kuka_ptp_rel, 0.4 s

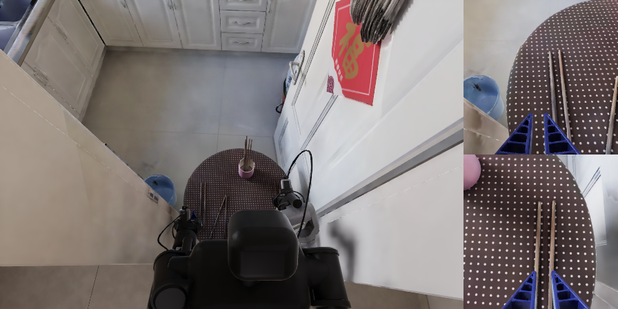R joints 3 -14 11 -136 -6 91 -77, 325 -205 110, 53 4 -85, 7 -100 0, 17. L joints 45 21 -17 -144 -12 37 67, 254 233 132, 80 -1 -60, -1 -100 0, 13. Camera 37 37 1314, 39 0 -92, -2 -100 -1

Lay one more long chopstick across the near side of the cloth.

R: GRIP(17.0)
L: PTP_REL {A1 3.63, A2 -1.15, A3 0.01, A4 1.22, A5 -2.27, A6 -6.17, A7 -0.67}
L: GRIP(12.8)
